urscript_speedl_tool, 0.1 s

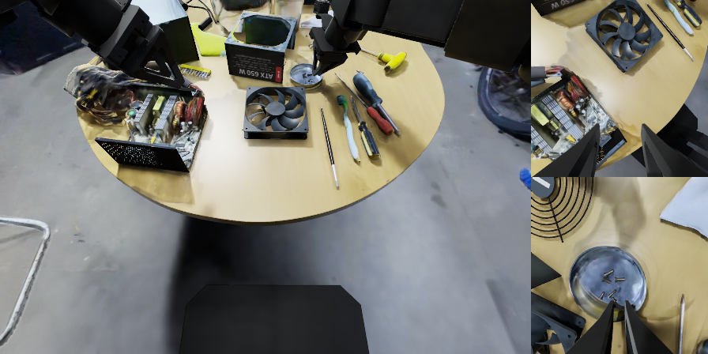R 127 373 514, -25 95 16, 92 19 33, 11. L -144 229 303, 45 88 17, 69 -23 -69, 39. Base. Camera 407, 0 87 50, 100 0 0

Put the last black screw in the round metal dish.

speedl(in_tool([0.017, -0.015, 0.020, 0.05, 0.04, -0.04]), a=5) # right
rq_move(255) # right
speedl(in_tool([0.000, 0.000, 0.000, 0.00, 0.00, 0.00]), a=5) # left
rq_move(152) # left
set_base([0.000, 0.000, 0.00])
